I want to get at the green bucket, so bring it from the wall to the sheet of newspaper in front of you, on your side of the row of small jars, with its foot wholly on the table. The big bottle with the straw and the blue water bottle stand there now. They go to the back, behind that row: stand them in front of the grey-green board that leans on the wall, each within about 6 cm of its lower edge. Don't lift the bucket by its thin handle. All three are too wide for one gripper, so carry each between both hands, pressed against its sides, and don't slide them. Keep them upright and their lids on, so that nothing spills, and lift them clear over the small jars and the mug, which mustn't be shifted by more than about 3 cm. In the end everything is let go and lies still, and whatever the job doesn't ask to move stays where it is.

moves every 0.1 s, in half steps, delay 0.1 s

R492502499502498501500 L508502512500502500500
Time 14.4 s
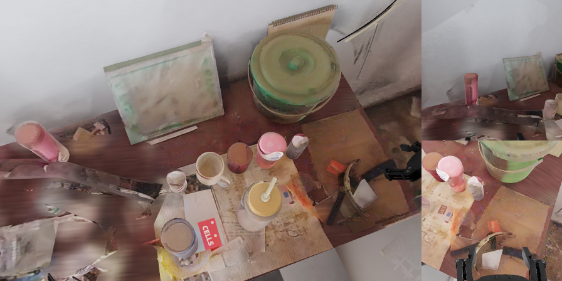C567 R603677312462583542574500567071e643647210 L404673241505524597600497496071e470676138

R485506499503496503500 L517504523500506500500
R467510496505492504500 L536508547501512498500
R457514495508490507500e494504487 L550510566501516498500e471488493
R441518493511484511500e490510481 L575508586501524498500e454490498
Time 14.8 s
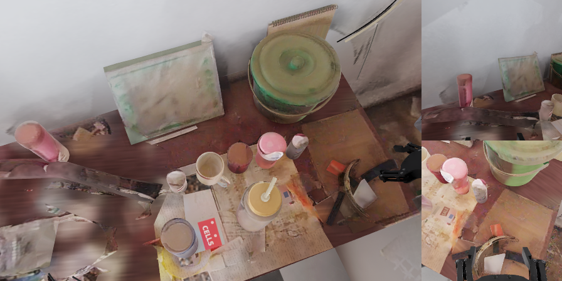C567 R596679312456579543570500572071e642649208 L411675252513523596599496488071e465676139

R436526489510482512500 L593512599501530498500
R430522489513482516500 L603506602500532500500
R433520490513482518500 L610500601498536499500
R438518490514482520500 L616494595497540501500
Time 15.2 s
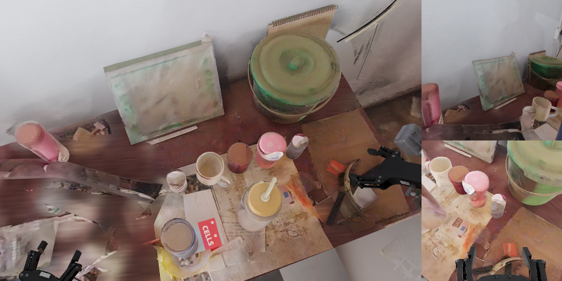C567 R584683310444571544561499579071e639652205 L429676269531524592595495469071e453677143

R442518489513482522500 L619490587497542503500
R447518487513482522500 L623486576495544507500
R454516487512484524500 L625484566495544509500
R461512483511486523500 L611486550492540510500
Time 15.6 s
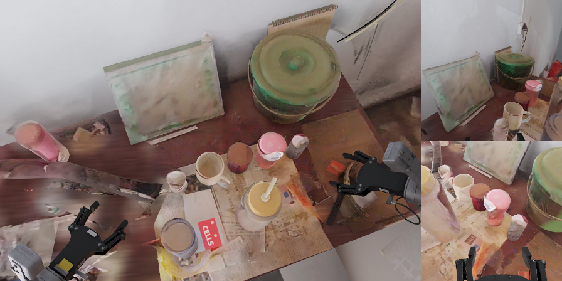C567 R572686308428555541549499587071e636656202 L454675285556529578582496442071e434677156

R466510483509488521500 L599488537492538510500
R472508483506488519500 L586490526493534512500
R475506482506490517500 L578492519493530512500
R477502483506492517500 L572494512493530512500
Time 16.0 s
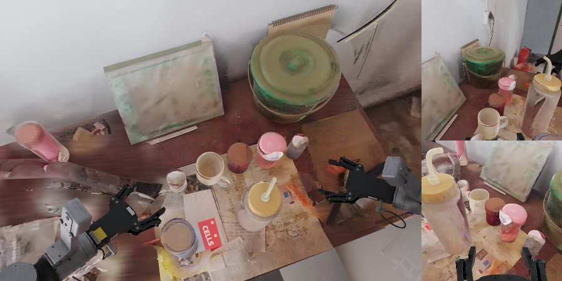C567 R565687303416541537540500591071e634660200 L474673291572539557563497423071e419673175

R476504478504492517500 L567496508493528514500
R475502476504490517500 L566500506494528517500
R474502473506490517500 L570500501493530519500
R471502470506490519500e495498490 L572504497492530521500
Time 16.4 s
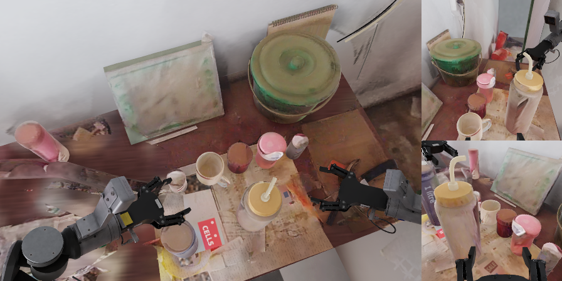C567 R559687298409528532533500594071e631662198 L488675291576552539546498411071e414670193

R468502465506490519500e497492490 L575506494493530523500
R465506457504490518500 L573514487493530525500
R463504452504490518500 L572518484494530528500
R465504457503492516500 L559520484495526526500e494450585
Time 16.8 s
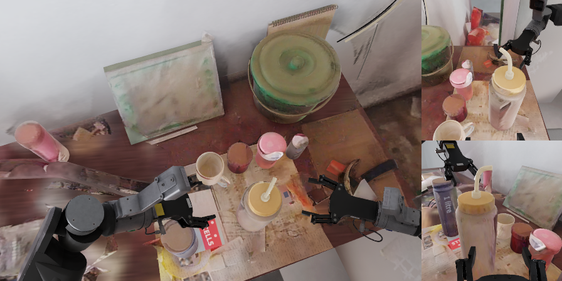C567 R553687290405516526527500596071e630662196 L501679288572566522530499405071e413667209

R469502463501494513500e502490494 L549520484495522524500e494446573
R478500475501494509500e510484502 L527518491497514518500
R484504479500496504500 L520510492500510513500
R493502491 L510506497500504506500
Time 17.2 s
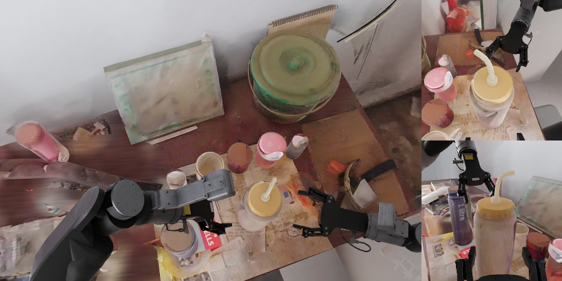C567 R548687285403509523523500597071e630661194 L508682285565575512519500402071e413660220

R497500497 L504502500e494484504
Le494486500
L495500502
hold
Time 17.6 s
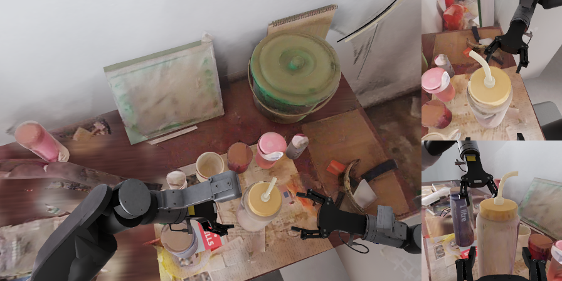C567 R547687284403508523523500597071e630661194 L509682285564576512518500402071e413658222

hold
hold
hold
R489502502 L511506504
R476504506 L526514505
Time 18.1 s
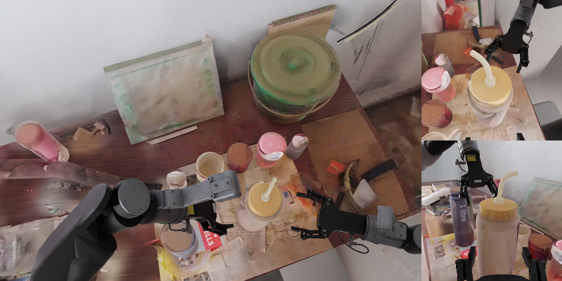C567 R546688285403509524524500597071e630662195 L510683286564576513518501402071e414659223

R465500508 L537522505
R460498511 L539524504e516506525
R465498508 L535520504e513502522
R472498507 L526516503
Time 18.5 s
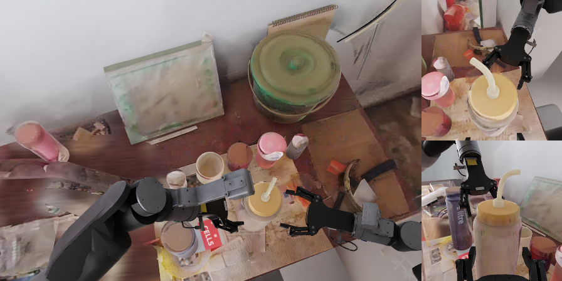C567 R539688287403509524524500597071e630664197 L517687287564575512518501402071e417661227

R477498504 L523510500
R480496501 L521508495
R487496500501498503485 L515504495498502499486
R493498497501498503485 L511502493498504499486
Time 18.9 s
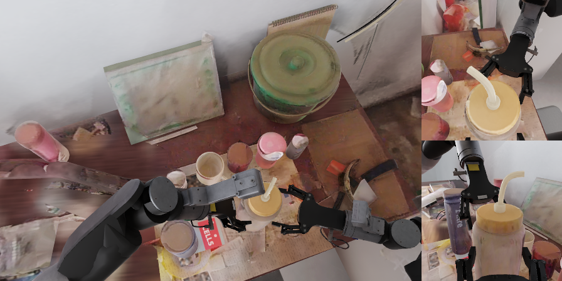C567 R536688287403508523523500597066e630666199 L520688287565575512518500402066e418661229

R496500499500500500491e507494505 L506500496500502500491e494486504
R496498499500500500495e507494505 L509498493e492484504
R495494496500498500495 L508494490
R495488496499498502496 L508488490
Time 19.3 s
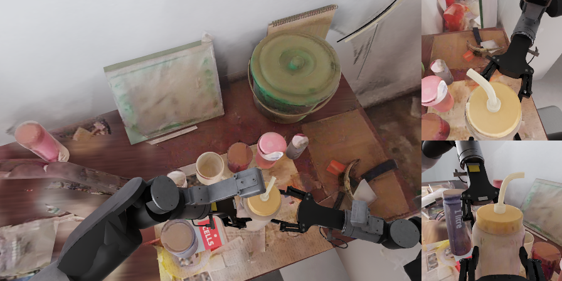C567 R536688287403509524524500597061e630665199 L519688288564576512519500402060e417659229

R495476496499498502506 L508476490500504496507
R494464498 L507466492
R494460500 L507460494
R491458501503496503500 L504460495501502496500e492476505
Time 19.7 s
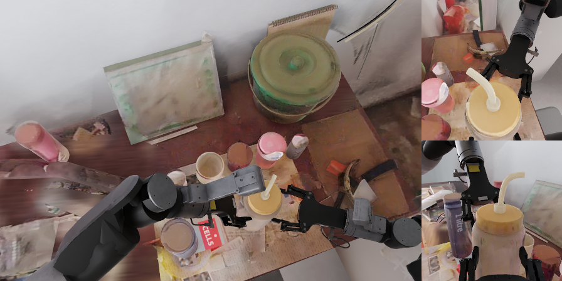C567 R536682288403508523524501597061e631664200 L519682288565575512519500402060e417657230

R490464503503496503500 L503466497502500494500e489478500
R490472503 L504474495
R494482500 L507486494
R494488498 L507492492
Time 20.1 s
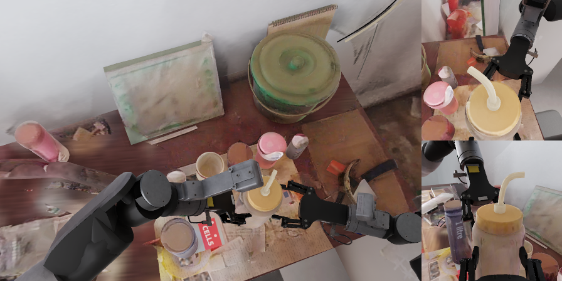C567 R535679289403508523523500597060e632664201 L518678289566574514520501402060e416655230

R495492496 L508494490
R495492496 L508494490
R495492496 L510494491
R495492496 L510494491
R497494497 L507496492
R497494497 L509496493
R495494496 L509496493
R497494497 L509496493
R497494497 L509496493
R495494496 L510496491
R495494496 L508496490
R497494497 L507496492
R491482501500496504500 L504484495500502494500
R487470506502494505500 L499474497500500489500
R475452516504490508500 L487456506503496482500
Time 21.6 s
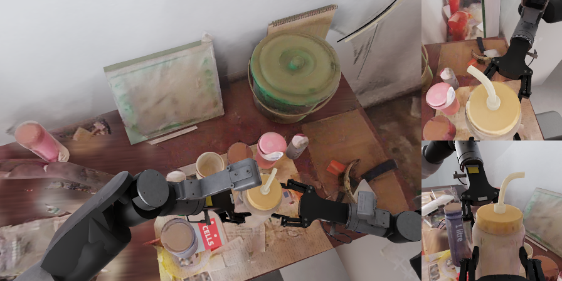C567 R534676289402506521521500598060e633665204 L517676290568572515521501402060e414654228

R464440523503488510500 L478444513504492478500
R453432529504484512500 L465436519506490472500e476500450
R448428532505482515500 L461432519507488469500e474502443
R446432529506482513500 L460438517509488471500
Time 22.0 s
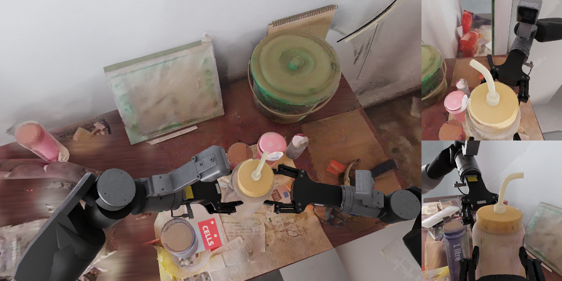C567 R525663296401497511511501599060e635670221 L509661295579556526531501405060e411655219

R448436525505484510500 L460444515507488475500
R453444523504486506500 L463452514506490479500
R456450522503488503500 L467458513505492481500
R457460523503490503500 L469468514504494484500
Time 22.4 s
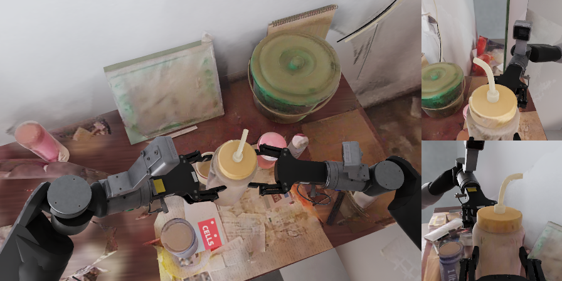C567 R517654301400493504504501600060e634672238 L501652299583544534538501407060e408656212

R460464521503490503500 L471474515505494487500
R462470522501490503500 L471478515504496489500
R462474522502490501500 L473482515504496491500
R460480526503492499500 L471488519502496490500
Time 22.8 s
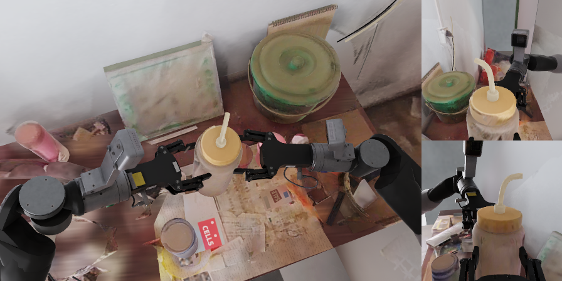C567 R509649306400492498498501600060e630673252 L494648303584536540543501410060e407656208

R458482527503492499500 L469492520502496490500
R455488530503492499500 L466496523504496491500
R451490533503490499500 L465498525503494493500e505516498
R445496537502490494500 L458504531503494493500e508518501
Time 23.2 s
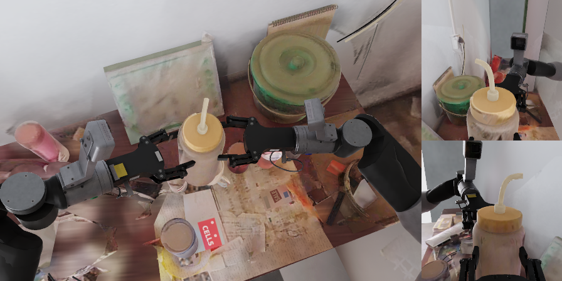C567 R499648314400495492492500600060e620675266 L484647310583530546548501412060e408657207

R442498540501490492500 L455506534504494491500
R435504542502490490500 L450512537504494491500
R430506544504490491500 L447516540503492493500
R426510545503488486500 L443520538503490493500
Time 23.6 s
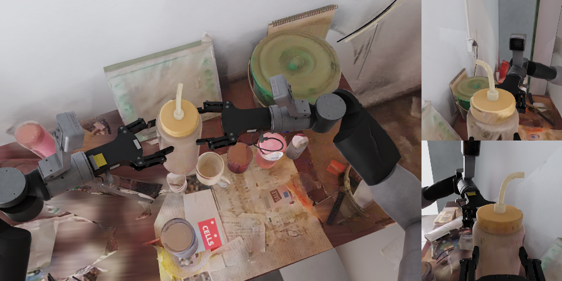C567 R489650322401502486486500599060e609674278 L473649317582525551553501415060e408659206

R424514542504486484500 L441524538503490493500
R423522535504486482500 L441534531503492493500
R422528531505486481500 L441540527505492491500
R422544520505486481500 L440558518505490491500e513530488
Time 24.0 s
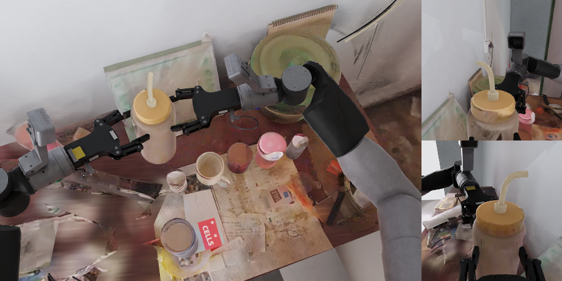C567 R474657330404517478478500597060e593670290 L460655324579520559559501420060e409662205

R420556513504488482500 L441572510503490493500
R427576502504488484500 L448590502500492494500
R433584496505490487500 L454600498502494494500
R452578493502492490500 L472592496500496496500
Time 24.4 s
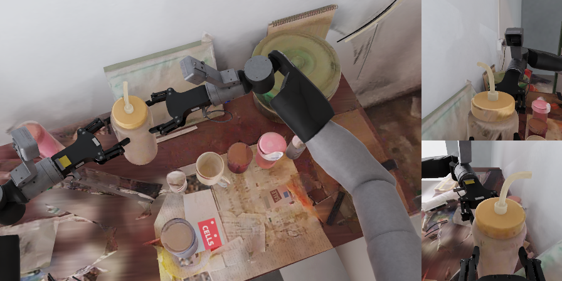C567 R461673333408529473471499596060e579666295 L446671326575514565565502424060e411666203

R467568490500494494500 L487580495
R480546490 L500558496499500497500
R486536491 L506548496
R490524492 L510534497
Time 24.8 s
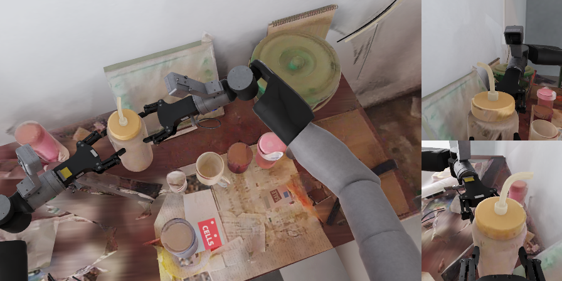C567 R457685333410533471469500595059e573666295 L443684325573514567567501426060e413670202

R491518490e499494504 L511528498
R493512491e500492504 L511522498
R496510492 L514520497
R500502500500498500500 L508512496
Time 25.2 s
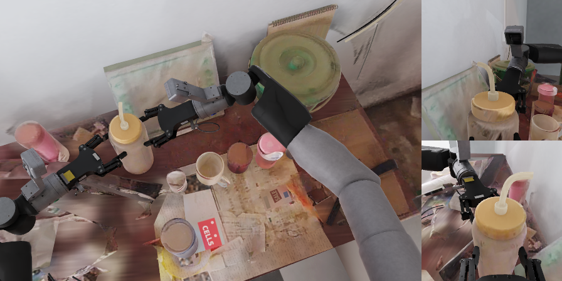C567 R457688333410533471469500595059e573666295 L443687325573514567567501426060e414671202

R505504504 L500512496498500499500
R512502507501500498514 L493512491497500501514
R518502509501502498511 L486510486497500501512
R514502507500502500508 L489506489497500501508
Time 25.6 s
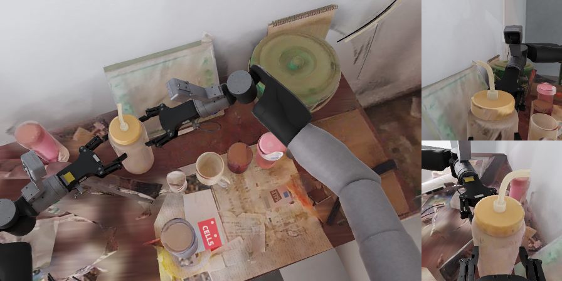C567 R459688334410533471469499595069e574666295 L442688324574514566567501425070e414671202

R507504505 L493504497
hold
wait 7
R493500497500500496500 L498500499
R483500494501500492500 L496500500
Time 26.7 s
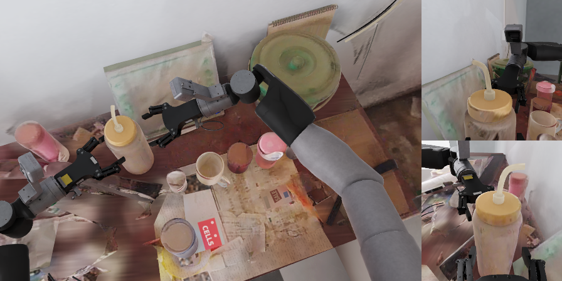C567 R459689334410534471470501595069e574666295 L441688323574515566567500426071e414671201

R478496492505500491500 L496500500
R478494492505498491500 L495500502
R479494488505498493500 L501498503
R481494487 L506498502502502501500
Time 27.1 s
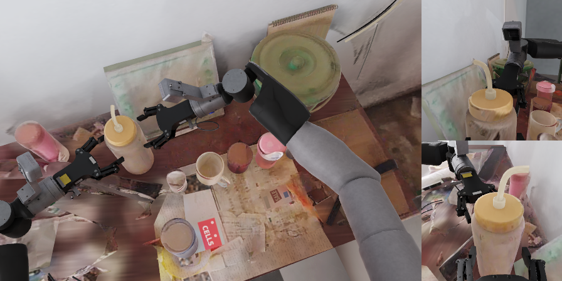C567 R456688332413540472470500595069e572664296 L440688324574515566567500426071e414671202

R487496489501498498486 L508498501503502499486
R491498490500496500486e498488506 L508500501501500498486
R494498493502498501491 L506500500500500500491e494490500
R494498493503498499495 L511498498e493488502
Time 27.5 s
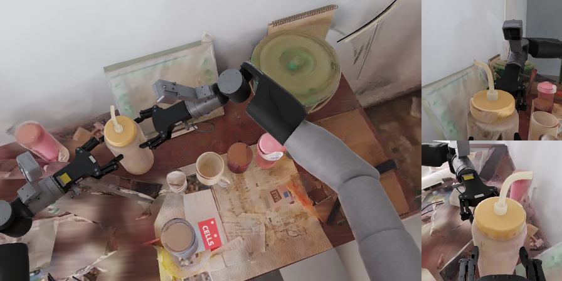C567 R454688332413540472469500595061e572663296 L440688324573514567567500426061e414670202

R495492492 L511494498
R495488492 L511490498
R494476493 L513478499501504498507
R496464494501498503506 L515466501
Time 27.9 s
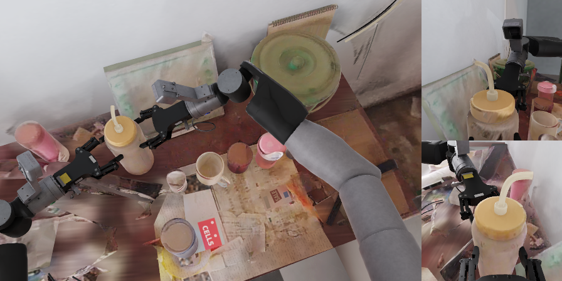C567 R455687331413541471469501595060e572662297 L440687324573515566567500426060e413669202

R505456498 L524458505
R515458501 L531460507
R520474503 L540476508
R524488505 L543490510
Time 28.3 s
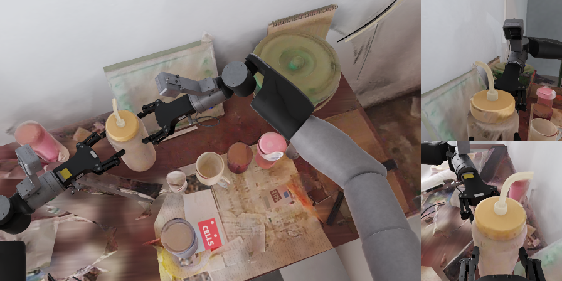C567 R459682333413540472469500595060e575661297 L445682326573514566567500426060e413668202

R518508503 L538510508
R509522499 L528524504
R500524494e502498501 L519526501
R495520492e501496503 L515524499
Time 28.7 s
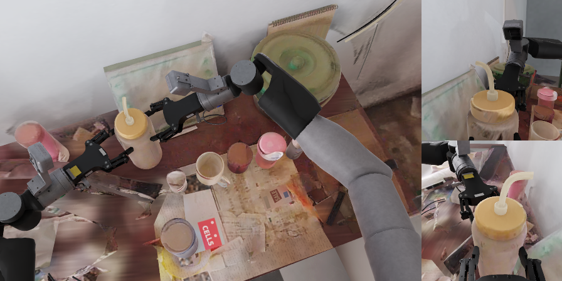C567 R462686335413540472469500595060e577661297 L447685327574514566567500426060e413670203

R495512492 L513516499
R493508491 L511510498
R499504497 L504506495
R504502506500500500500 L498504495500500500500
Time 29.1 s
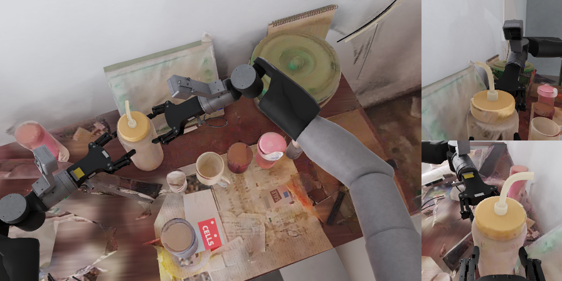C567 R462688334413540471469500595060e578661297 L447688327574514566567500425060e414671203

R512502509501502498514 L492504493500500500514
R518502509501502498512 L488502487500500500512
R511500504501500498508 L488500491500498500508
L493500495
